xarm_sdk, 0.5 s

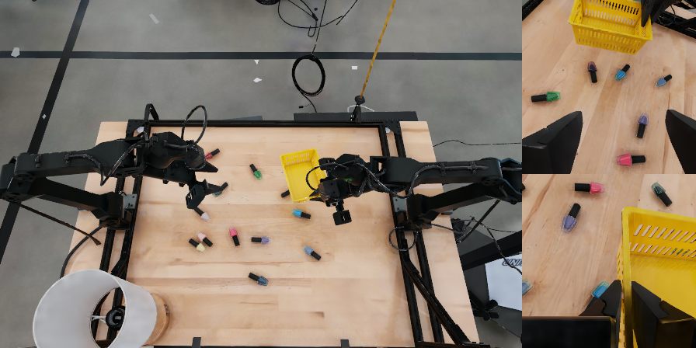R 26 -136 168, 1 67 -74, 95 22 22, 4. L 38 127 263, 8 -77 -63, -94 -28 22, 56. Camera -296 10 1035, 41 0 -91, 1 -100 0
right.set_servo_cartesian([25.7, -136.3, 167.6, 163.6, -39.4, 113.8])
right.set_gripper_position(41)
left.set_servo_cartesian([38.0, 127.1, 262.5, 160.8, -48.1, -59.0])
left.set_gripper_position(598)

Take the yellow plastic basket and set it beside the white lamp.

right.set_servo_cartesian([-76.0, -41.9, 175.9, 162.4, -39.6, 119.2])
right.set_gripper_position(0)
left.set_servo_cartesian([44.1, 66.1, 235.4, 162.0, -39.3, -58.7])
left.set_gripper_position(485)
